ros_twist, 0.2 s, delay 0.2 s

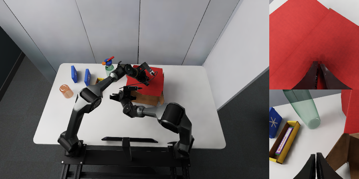R 325 57 138, 79 32 -52, 16 -93 -33, 0. L 419 -116 156, 23 -61 -76, -85 -51 15, 0. Camera -158 -40 978, 51 1 -86, 2 -100 0

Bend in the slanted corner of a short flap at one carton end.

right_twist: {linear: {x: -0.021, y: -0.050, z: -0.041}, angular: {x: -0.11, y: 0.05, z: 0.01}}
right_gripper: {position: 0.000}
left_twist: {linear: {x: 0.000, y: 0.002, z: 0.000}, angular: {x: 0.00, y: 0.00, z: -0.02}}
left_gripper: {position: 0.000}
